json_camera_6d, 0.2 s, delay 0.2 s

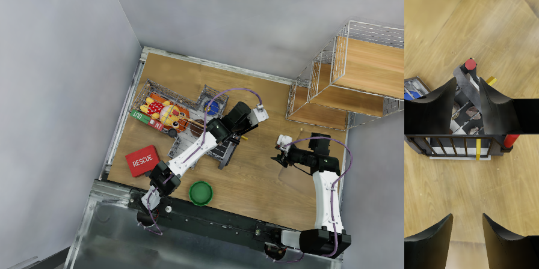R 313 79 965, -69 -18 70, 42 -89 19, 45. L 194 -46 987, 70 -14 70, 37 91 -18, 33. Camera 1117, 0 -19 -98
{"right": {"position": [0.313, 0.079, 0.965], "rotation": [-0.589, -0.425, -0.687, 0.420, -0.888, 0.189], "gripper": 0.045}, "left": {"position": [0.194, -0.046, 0.987], "rotation": [0.614, -0.391, -0.685, 0.373, 0.909, -0.184], "gripper": 0.033}}

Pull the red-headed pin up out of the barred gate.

{"right": {"position": [0.310, 0.080, 0.964], "rotation": [-0.587, -0.425, -0.689, 0.413, -0.889, 0.196], "gripper": 0.044}, "left": {"position": [0.197, -0.048, 0.986], "rotation": [0.612, -0.386, -0.691, 0.371, 0.911, -0.181], "gripper": 0.033}}
